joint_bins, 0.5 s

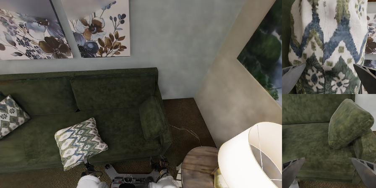R joints -149 -102 112 -138 1 16 40, 269 -207 273, 83 25 -51, 22 -97 -12, 87. L joints 114 -94 -112 -65 -102 -3 -43, 291 432 94, 83 55 -14, 12 7 99, 86. Camera -50 -40 1470, 65 -2 -76, 1 -100 3

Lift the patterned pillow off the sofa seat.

128 128 128 128 128 128 128 255 114 136 127 141 127 129 131 254
